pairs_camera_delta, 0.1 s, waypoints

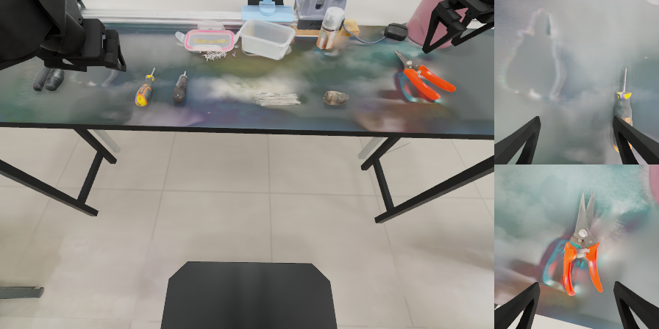R 415 -257 463, -5 42 91, 94 -30 18, 77. L -294 -201 446, -3 6 100, 100 -2 4, 77. Base. Camera 363, 2 -49 -87

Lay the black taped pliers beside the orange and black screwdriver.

R: position x=-1 y=+1 z=+0 rotation rx=+0.1 ry=-0.3 rz=-0.4 grip=+1 | L: position x=-43 y=-7 z=+4 rotation rx=-1.0 ry=+1.1 rz=+1.5 grip=+2 | base forward=+0 left=+0 turn_left=+0.0
